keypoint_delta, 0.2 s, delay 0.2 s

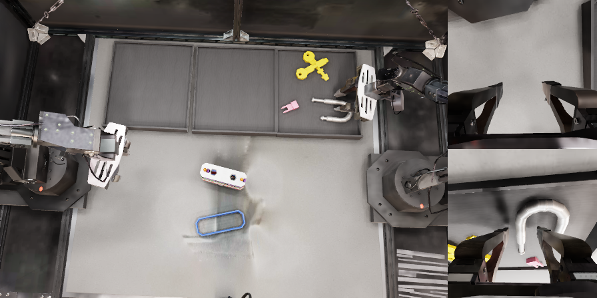R 327 1038 387, -42 90 6, -13 0 -99, 35. L -254 958 188, 1 100 -1, 26 0 97, 48. Camera 1061, 0 97 23, 100 0 0

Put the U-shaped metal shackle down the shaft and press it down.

R500507499500500504499500495 L500500500501500504499500496
